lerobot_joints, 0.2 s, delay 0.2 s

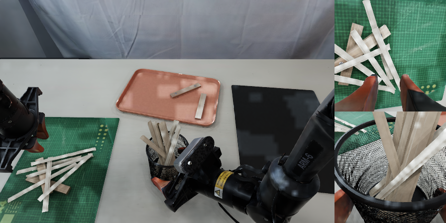R joints 45 116 -21 -6 -64 2, 253 -17 36, 57 69 -45, 77 -64 -1, 87. L joints -3 84 -46 3 46 -101, 269 260 106, 22 3 -97, 97 -2 22, 21. Camera -12 -14 483, 70 1 -72, 0 -100 -1
{"right_j1.pos": 45.4, "right_j2.pos": 116.5, "right_j3.pos": -21.0, "right_j4.pos": -5.9, "right_j5.pos": -64.2, "right_j6.pos": 2.2, "right_grip.pos": 87, "left_j1.pos": -3.0, "left_j2.pos": 84.0, "left_j3.pos": -45.6, "left_j4.pos": 2.9, "left_j5.pos": 45.7, "left_j6.pos": -101.4, "left_grip.pos": 22}

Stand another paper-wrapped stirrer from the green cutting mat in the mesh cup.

{"right_j1.pos": 45.4, "right_j2.pos": 116.5, "right_j3.pos": -21.0, "right_j4.pos": -5.9, "right_j5.pos": -64.2, "right_j6.pos": 2.2, "right_grip.pos": 78, "left_j1.pos": 7.8, "left_j2.pos": 94.4, "left_j3.pos": -54.8, "left_j4.pos": -1.4, "left_j5.pos": 57.0, "left_j6.pos": -112.4, "left_grip.pos": 22}
